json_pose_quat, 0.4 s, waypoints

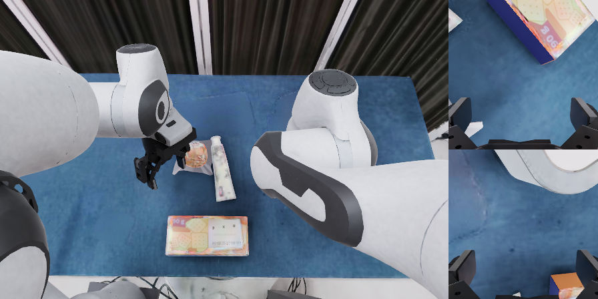R 333 -126 139, -17 -1 -99, -98 -10 17, 85. L 324 172 105, -45 -10 -89, -75 59 31, 85. Camera 110 11 853, 37 4 -93, 10 -100 0
{"right": {"position": [0.333, -0.126, 0.139], "rotation": [0.062, 0.739, -0.669, -0.059], "gripper": 0.085}, "left": {"position": [0.324, 0.172, 0.105], "rotation": [0.227, 0.449, -0.862, -0.061], "gripper": 0.085}}

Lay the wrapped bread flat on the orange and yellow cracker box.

{"right": {"position": [0.437, -0.158, 0.145], "rotation": [0.051, 0.739, -0.672, 0.012]}, "left": {"position": [0.402, 0.147, 0.076], "rotation": [0.200, 0.248, -0.948, 0.002]}}
